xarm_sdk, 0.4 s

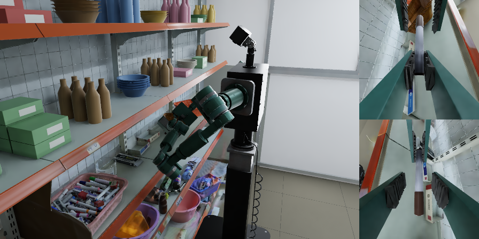R 415 -75 138, 48 66 -58, 77 0 64, 42. L 424 -15 129, 45 -72 -53, -77 -1 -64, 14. Camera -225 1396 779, 35 -87 -34, -93 -37 0
right.set_servo_cartesian([414.6, -74.8, 138.4, 132.4, -30.4, 119.0])
right.set_gripper_position(442)
left.set_servo_cartesian([423.5, -14.9, 129.2, -129.5, -34.0, -123.4])
left.set_gripper_position(144)

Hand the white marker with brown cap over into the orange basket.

right.set_servo_cartesian([419.9, -72.9, 133.4, 132.4, -30.2, 118.7])
right.set_gripper_position(449)
left.set_servo_cartesian([423.6, -14.8, 129.1, -129.5, -34.1, -123.3])
left.set_gripper_position(0)
